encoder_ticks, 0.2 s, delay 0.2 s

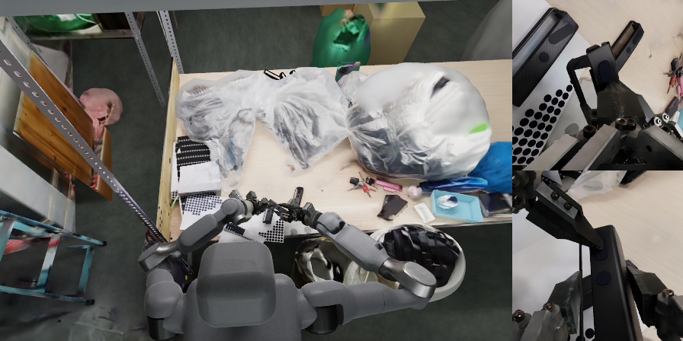R joints -36 17 -23 110 57 -15 -13, 473 -157 98, 51 63 -59, 77 -63 0, 42. L joints 22 -70 27 -103 -130 -1 -61, 484 -137 116, 38 -60 -71, 37 -60 71, 0. Camera -85 -31 1395, 51 -2 -86, -3 -100 0
1643,2236,1781,3302,2693,1882,1903,42,2299,1253,2355,875,565,2034,1349,0

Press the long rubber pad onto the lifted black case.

1643,2238,1781,3299,2693,1883,1901,32,2295,1252,2350,869,559,2031,1342,0
